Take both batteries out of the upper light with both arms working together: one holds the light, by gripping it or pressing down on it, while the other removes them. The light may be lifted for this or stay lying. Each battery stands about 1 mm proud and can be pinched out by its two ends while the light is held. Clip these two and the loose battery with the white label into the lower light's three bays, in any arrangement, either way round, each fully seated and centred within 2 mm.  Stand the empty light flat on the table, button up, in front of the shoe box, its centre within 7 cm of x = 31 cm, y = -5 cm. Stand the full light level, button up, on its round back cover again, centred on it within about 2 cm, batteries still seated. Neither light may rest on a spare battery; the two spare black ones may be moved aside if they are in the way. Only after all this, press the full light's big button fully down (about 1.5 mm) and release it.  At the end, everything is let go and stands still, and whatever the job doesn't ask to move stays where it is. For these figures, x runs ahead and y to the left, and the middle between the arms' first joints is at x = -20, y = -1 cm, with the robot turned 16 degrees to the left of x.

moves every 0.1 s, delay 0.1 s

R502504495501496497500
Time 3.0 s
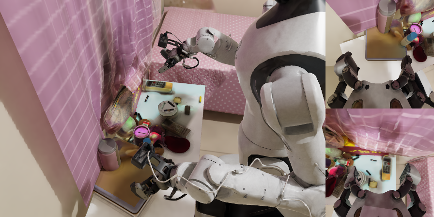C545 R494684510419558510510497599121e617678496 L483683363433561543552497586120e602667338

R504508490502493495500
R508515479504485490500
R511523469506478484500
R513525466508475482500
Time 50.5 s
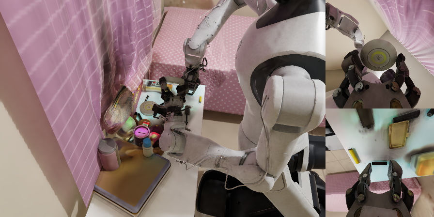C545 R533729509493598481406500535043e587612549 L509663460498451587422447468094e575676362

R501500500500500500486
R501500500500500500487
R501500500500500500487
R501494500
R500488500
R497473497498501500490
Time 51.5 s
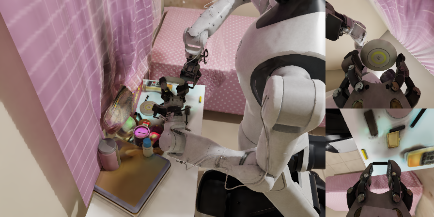C545 R532712505494596473408505539040e595608551 L509663460498451587422447468094e575676362

R477438472484507502490e514498502
R478440471484506502490
R479442473485506502490
R480443474485506502490
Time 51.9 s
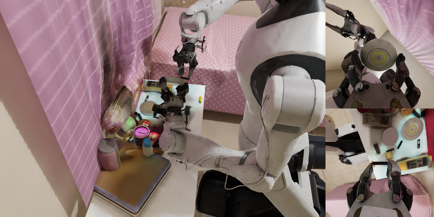C545 R525688493489587452412514546040e599606551 L509663460498451587422447468094e575676362

R480443474485505501490
R481445475485505500490
R480445475486505501490e494497499
R480456471487505500490e488499498
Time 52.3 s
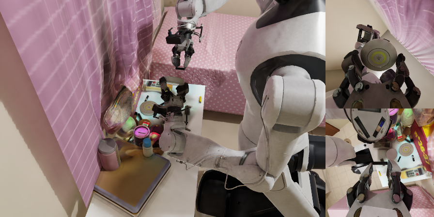C545 R518666481485574435416525548040e598603551 L509663460498451587422447468094e575676362

R480466464488504500490
R481484459491502499490
R482495457492501499490
R489505468496501499490
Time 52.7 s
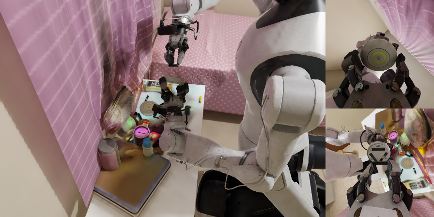C545 R510654466481563425419533548040e591601550 L509663460498451587422447468094e575676362

R494508480
R497506489e492506498
R499504493e495507499
R500502497
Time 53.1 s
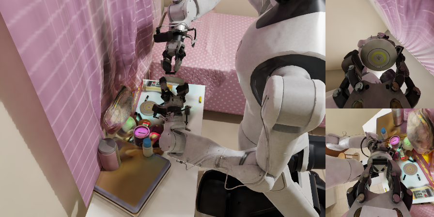C545 R507657459481562424419535548040e585602548 L509663460498451587422447468094e575676362

hold
hold
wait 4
R499501497500499500490
R498503495501498499490
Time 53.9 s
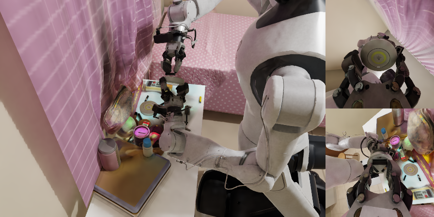C545 R507657458481562423419535548040e584603548 L509663460498451587422447468094e575676362

R498502497
R499502497
R499503497
R498504496
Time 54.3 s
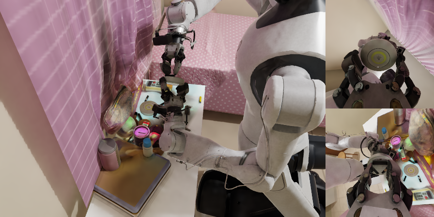C545 R507658457483562424419535547040e582603547 L509663460498451587422447468094e575676362

R498504495
R500503496
R500501498
hold
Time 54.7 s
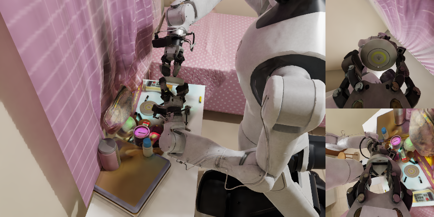C545 R506660455483563424419535547040e581603547 L509663459498451587422447468094e575676362

hold
R500500500500500500514
R500500500500500500507
R500500500500500500505
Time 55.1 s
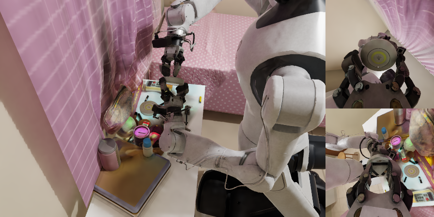C545 R506660456483563424419535547044e581603547 L509664459498451587422447468094e575676362

hold
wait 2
R502497502
R502494505
R507492518501502499500
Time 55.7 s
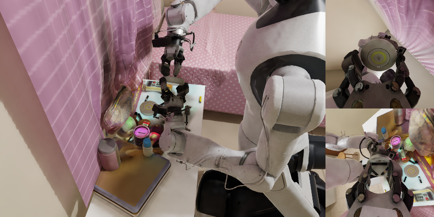C545 R507659456483562424419535547046e582603547 L509664460498452587422447468094e575676362

R509491530502504499500
R514499542504509498500
R518507548506512497500
R507521545509518496500
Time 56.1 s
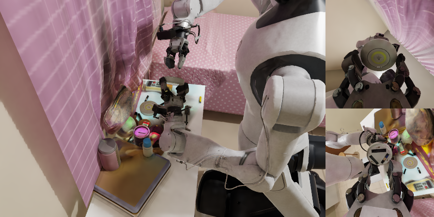C545 R512658468480566428424536554046e592603550 L509664460498452588422447468094e575676362

R493531539511522497500
R482543531512525497500e504511501
R475551527513529496500e487511499
R473555523513529496500
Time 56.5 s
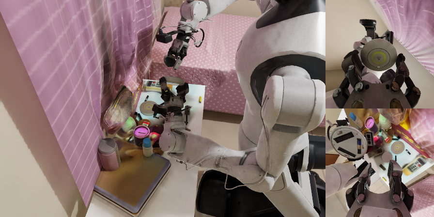C545 R507672484461577450449527582046e599607551 L509663460498452587422447468094e575676362

R473555522513529498500
R472556524512529500500
R473556523510529501500
R474557523509529501500e462536483
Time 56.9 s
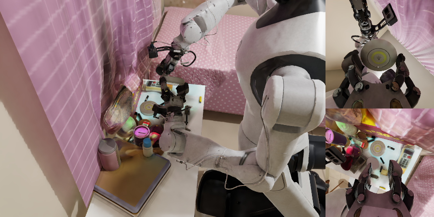C545 R494693494447583485490512599046e586612548 L509663460498452587422447468094e575676362

R474557522509529502500e465547478
R477553514506522502500
R480548506504514501500
R484536502502508500500
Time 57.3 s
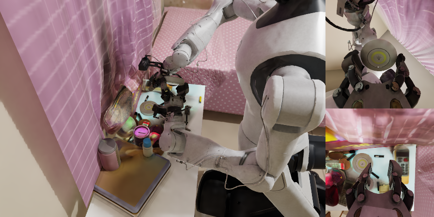C545 R483713501443581513524502597046e573627541 L509663460498452587422447468094e575676362

R488528498501503499500
R491517499
R494511501
R497505503
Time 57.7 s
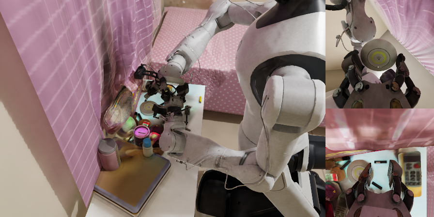C545 R479723500444581516528501596046e567633535 L509663460498452587422447468094e575676362

R499502503
R500501503
R500501503
hold
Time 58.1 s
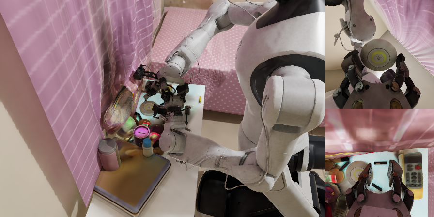C545 R478724500444581516529500596046e567634534 L509663460498452587422447468094e575676362

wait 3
R500504500
R500507500500499500500
R500508499
R500507500500498500500
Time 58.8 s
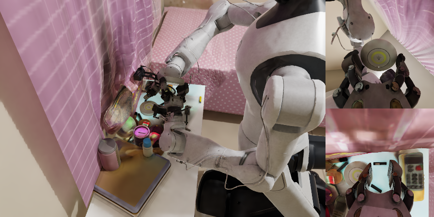C545 R478725501444581516528500596046e567635534 L509663460498452587422447468094e575676362

R500507499
R500508500
R500508499
R501505499
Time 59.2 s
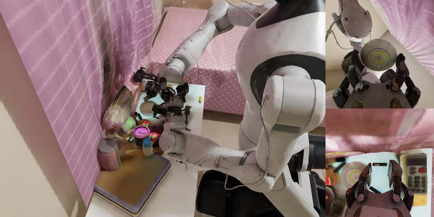C545 R478728501443581516527500596046e567636533 L509663460498452587422447468094e575676362

R501502498
hold
hold
hold
R501501499500500500480
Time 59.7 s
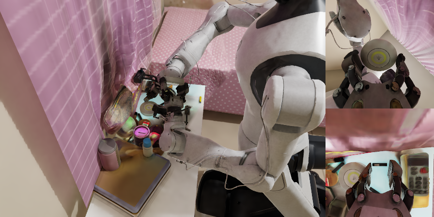C545 R478729501443581516527500596046e567636533 L509663460498452587422447468094e575676362

R500501499500500500480
R500500500500500500486
R501500500500500500487
R501500501500500500487
